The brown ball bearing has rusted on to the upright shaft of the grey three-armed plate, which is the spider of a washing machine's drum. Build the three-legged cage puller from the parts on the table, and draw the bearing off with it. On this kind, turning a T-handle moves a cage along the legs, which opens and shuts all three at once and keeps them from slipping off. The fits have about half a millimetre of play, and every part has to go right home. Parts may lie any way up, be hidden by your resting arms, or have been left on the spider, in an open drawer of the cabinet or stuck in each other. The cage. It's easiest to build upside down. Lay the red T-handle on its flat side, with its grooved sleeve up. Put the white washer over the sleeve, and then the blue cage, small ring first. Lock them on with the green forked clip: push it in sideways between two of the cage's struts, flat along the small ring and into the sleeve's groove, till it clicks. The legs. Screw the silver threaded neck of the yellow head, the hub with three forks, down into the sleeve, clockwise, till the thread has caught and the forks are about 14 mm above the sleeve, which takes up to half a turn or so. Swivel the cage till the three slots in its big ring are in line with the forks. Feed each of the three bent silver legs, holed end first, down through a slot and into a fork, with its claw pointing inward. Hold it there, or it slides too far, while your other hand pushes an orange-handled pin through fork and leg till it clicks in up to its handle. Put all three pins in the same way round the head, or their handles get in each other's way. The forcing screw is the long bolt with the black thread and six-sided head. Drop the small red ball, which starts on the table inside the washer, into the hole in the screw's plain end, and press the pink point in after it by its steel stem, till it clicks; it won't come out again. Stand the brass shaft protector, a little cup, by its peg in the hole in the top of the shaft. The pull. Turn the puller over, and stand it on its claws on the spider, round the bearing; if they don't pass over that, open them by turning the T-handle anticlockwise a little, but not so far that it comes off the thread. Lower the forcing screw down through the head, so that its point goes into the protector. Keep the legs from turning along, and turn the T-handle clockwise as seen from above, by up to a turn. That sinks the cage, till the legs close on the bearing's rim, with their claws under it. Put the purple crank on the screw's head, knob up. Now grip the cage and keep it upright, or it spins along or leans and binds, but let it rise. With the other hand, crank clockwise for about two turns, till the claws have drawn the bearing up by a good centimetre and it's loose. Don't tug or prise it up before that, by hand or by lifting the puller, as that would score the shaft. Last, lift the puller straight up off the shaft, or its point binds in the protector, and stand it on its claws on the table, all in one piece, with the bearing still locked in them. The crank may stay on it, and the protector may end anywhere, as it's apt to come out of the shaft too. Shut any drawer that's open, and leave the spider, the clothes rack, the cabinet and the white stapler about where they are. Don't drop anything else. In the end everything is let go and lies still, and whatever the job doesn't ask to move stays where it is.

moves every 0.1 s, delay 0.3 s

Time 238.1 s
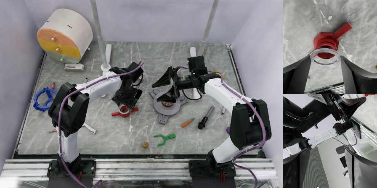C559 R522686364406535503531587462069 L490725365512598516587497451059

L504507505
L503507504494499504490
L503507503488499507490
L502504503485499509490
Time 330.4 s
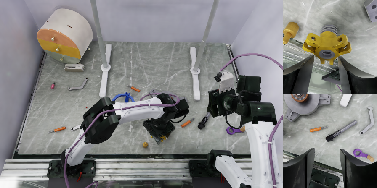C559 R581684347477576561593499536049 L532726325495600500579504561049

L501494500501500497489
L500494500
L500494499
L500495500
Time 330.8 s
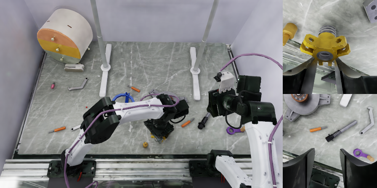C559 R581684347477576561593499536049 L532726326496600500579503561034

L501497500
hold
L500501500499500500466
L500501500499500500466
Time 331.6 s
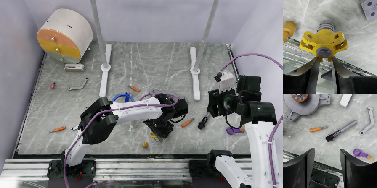C559 R581684347477576561593499536049 L533724326499600502579500561024

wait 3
L499495500
L500489501
L501475501
L502462502
L490454511
L474452519
L460452526500499502490
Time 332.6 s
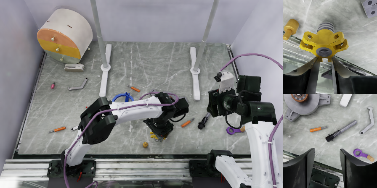C559 R581684347477576561593499536049 L533721326498600501579501561024

L453448533
L457452533
L460459528
L464469522501503501490
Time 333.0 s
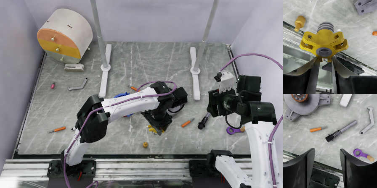C559 R581684347477576561593499536049 L528709331498600500578501563023

L464476522501503501490
L463480525501503501490
L463481526502503500490
L463485528503503500490
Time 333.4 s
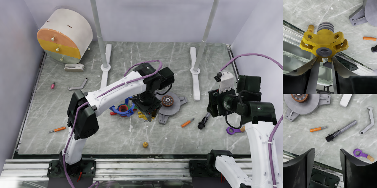C559 R581684347477576561593499536049 L517699341498600500576501565023

L462490529503503500490
L465494527503503500490
L463501528503503500490
L462506527502504501490
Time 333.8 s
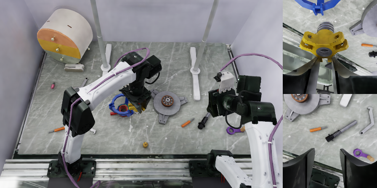C559 R581684347477576561593499536049 L507696349498600499576502565023

L465509525502504501490
L478505520504504500490
L490502513505504500490
L497509507505504500490
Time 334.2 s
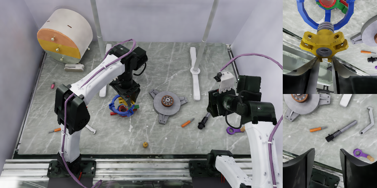C559 R581684347477576561593499536049 L495696356497600497575504566023

L499518505504503499490
L499525505504503499490
L501524507505502499490
L503519510506502498490
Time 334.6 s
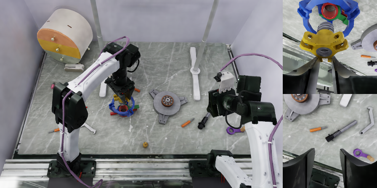C559 R581684347477576561593499536049 L491699360497600497576505565023

L503513510507501498490
L502510510507501498490
L501508508506501498490
L501507508506501498490
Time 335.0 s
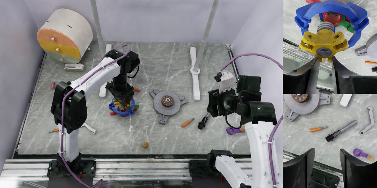C559 R581684347477576561593499536049 L490707359496600495576507565023

L501506508506501499490
L501507507505501499490
L500506507505501499490
L500504506505501499490
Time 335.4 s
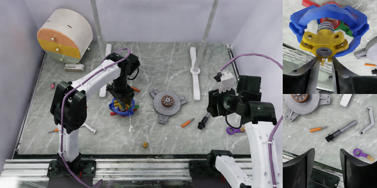C559 R581684347477576561593499536049 L491711359496600496576505565023

L500501506505501499490
L500498507505501499490
L500497506505501499490
L499497506504501499490
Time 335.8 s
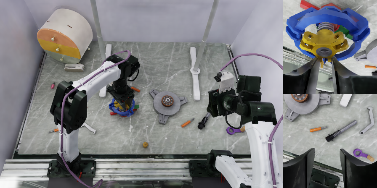C559 R581684347477576561593499536049 L491713359497600497576505565023

L499498505504501500490
L499499504
L499501502
hold
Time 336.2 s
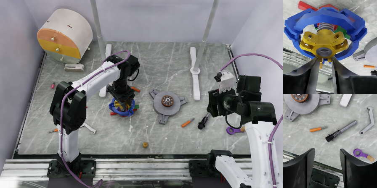C559 R581684347477576561593499536049 L491713360498600499576502564023

hold
hold
hold
hold
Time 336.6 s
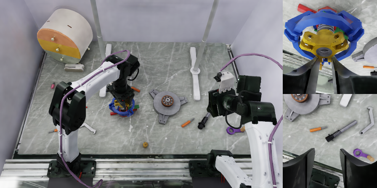C559 R581684347477576561593499536049 L491713361497600501577501564023

L500501499
L501503499500500499490
L501505499
L502505499500499498490
L503503500
L503500500
L503500500
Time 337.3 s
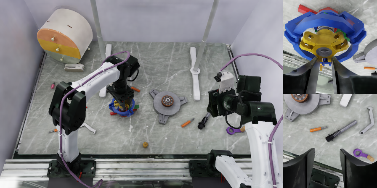C559 R581684347477576561593499536049 L490714360497600501577502564023

L503501499
L503502499
L503502499
L503501500
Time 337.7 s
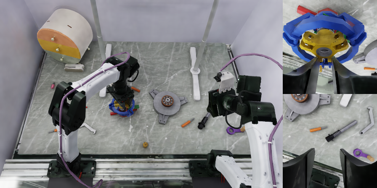C559 R581684347477576561593499536049 L491715361497600501577501564023

L503500500
L502500499
L502500499
L502500499
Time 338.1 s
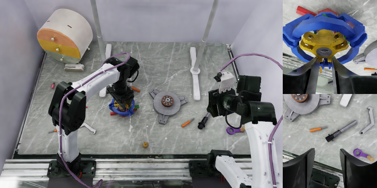C559 R581684347477576561593499536049 L491715361498600502577501564023

L502499499
L502499499
hold
hold
hold
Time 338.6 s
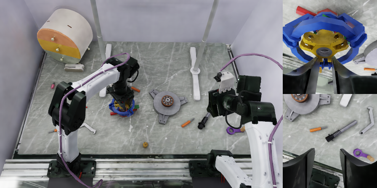C559 R581684347477576561593499536049 L491716361498600502577501564023

hold
L500501500
hold
L500502500
L500503500
L500504500
L500504500
L501507500
L501510500
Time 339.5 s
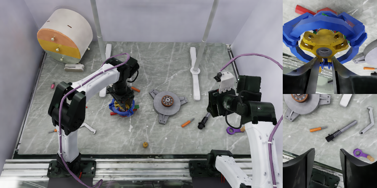C559 R581684347477576561593499536049 L491716360499600501577500564023

L501513500
L500515500
L500518500
L501521501
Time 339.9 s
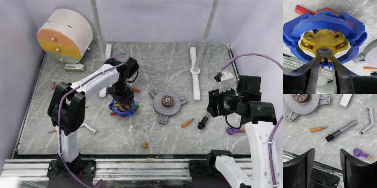C559 R581684347477576561593499536049 L491716360499600502576499564023

L501521501
L501521501
L501520502
L501520502498500502490
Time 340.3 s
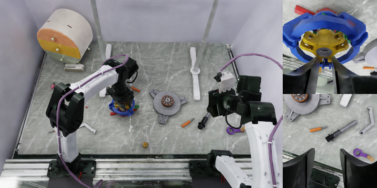C559 R581684347477576561593499536049 L491716360500600503576498564023

L501520502498500502490
L501520502498500502490
L501520502498500502490
L501520502498500502490
L501520502498500502490
L501520501497500502490
L501515501
L501511501498500501490
L501506501
L500501501499500501490
L501498501498500501490
L501494502496500501490
L501495502497500501490
L501497501497500502490
L499505498496500503490
L499506498496500503490
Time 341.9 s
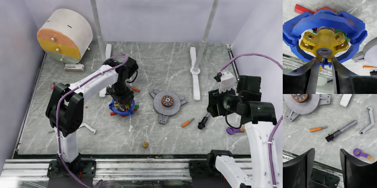C559 R581684347477576561593499536049 L491714360501600504576497564023

L499506500496500502490
L499506500496500502490
L500505500497500502490
L499505499
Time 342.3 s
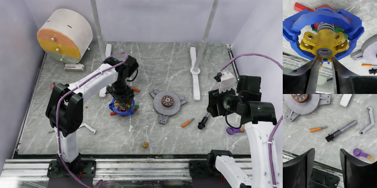C559 R581684347477576561593499536049 L491713360501600503576497564023

L499502499
hold
hold
hold
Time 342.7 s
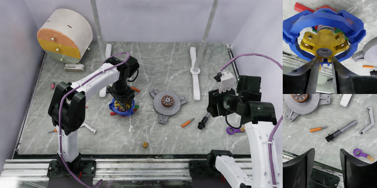C559 R581684347477576561593499536049 L492714360500600501576500564023

hold
L500500501
L500500502
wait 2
L500501500
L500502500
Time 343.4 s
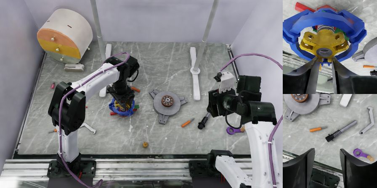C559 R581684347477576561593499536049 L492714360500600501576500564023

L499503500
L499504500
L499504500
L499504500
L500504500
L499504500
L499504500
L499504500
L499503500
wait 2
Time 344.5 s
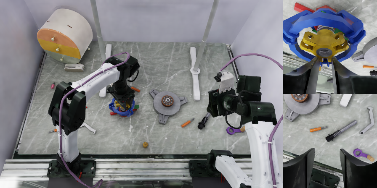C559 R581684347477576561593499536049 L492715360500600501576500564023

hold
hold
hold
L500501500
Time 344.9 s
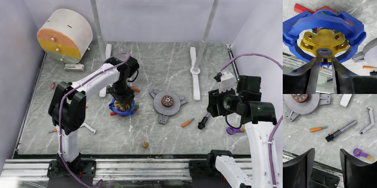C559 R581684347477576561593499536049 L491715360500600501576500565023

hold
L500502500
L500503500
L500503500499500499490
L500503500
L500506499
L500509499
L500512498
L499515498
